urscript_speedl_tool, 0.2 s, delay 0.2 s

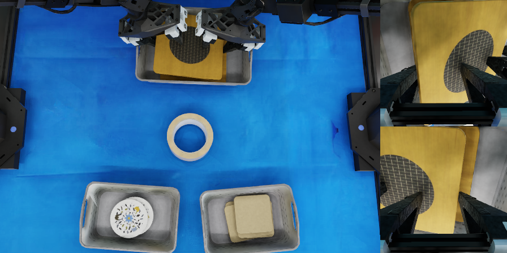R 67 736 356, -35 94 1, 94 35 -5, 48. L -41 734 365, 44 90 -1, 90 -44 -2, 47. Camera 786, 1 98 21, 100 -1 0

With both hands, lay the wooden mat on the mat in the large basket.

speedl(in_tool([0.000, 0.013, 0.008, -0.11, 0.01, 0.00]), a=5) # right
rq_move(41) # right
speedl(in_tool([0.000, -0.031, 0.014, 0.24, -0.01, 0.01]), a=5) # left
rq_move(47) # left
